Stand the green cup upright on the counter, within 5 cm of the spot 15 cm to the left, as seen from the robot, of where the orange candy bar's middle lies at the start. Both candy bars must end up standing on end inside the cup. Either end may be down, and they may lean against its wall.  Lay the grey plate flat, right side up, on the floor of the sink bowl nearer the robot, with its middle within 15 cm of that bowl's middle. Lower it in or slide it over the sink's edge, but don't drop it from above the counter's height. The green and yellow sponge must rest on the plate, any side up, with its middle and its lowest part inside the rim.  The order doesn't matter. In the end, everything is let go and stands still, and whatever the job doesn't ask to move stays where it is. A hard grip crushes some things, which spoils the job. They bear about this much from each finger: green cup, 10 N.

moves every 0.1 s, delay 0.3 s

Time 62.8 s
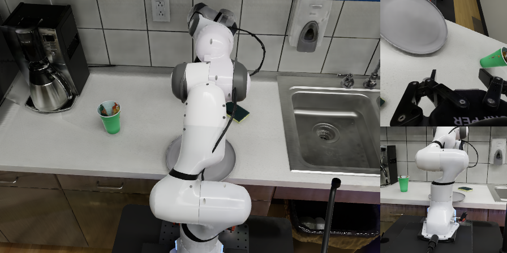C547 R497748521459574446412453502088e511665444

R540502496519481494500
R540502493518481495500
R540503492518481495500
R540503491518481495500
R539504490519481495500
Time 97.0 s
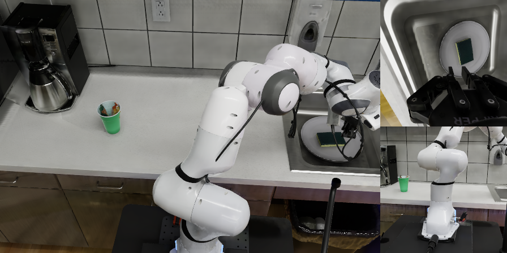C547 R643763484505597526522474594025e540652424

R503500502
R503500503
R503500503
R502501502
R502501501
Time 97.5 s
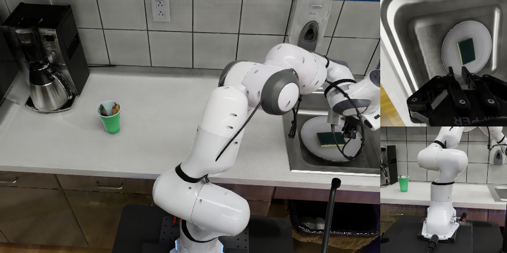C547 R643763483505597525523475594025e540652424

hold
hold
hold
hold
hold
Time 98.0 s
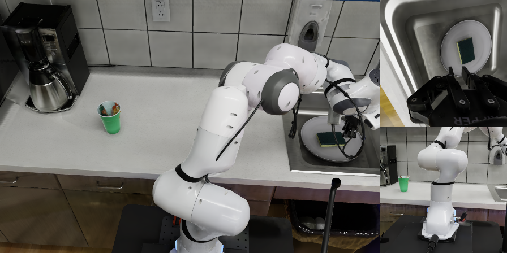C547 R644763484505597524523475594025e540652424

hold
hold
hold
hold
hold
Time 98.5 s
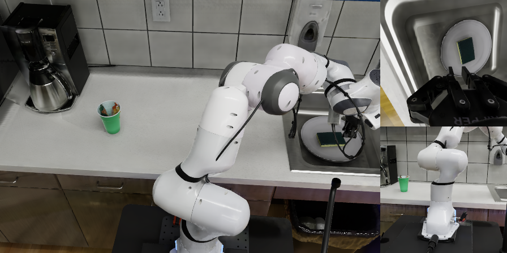C547 R644763484505597524523475594025e540652424

hold
hold
hold
hold
hold
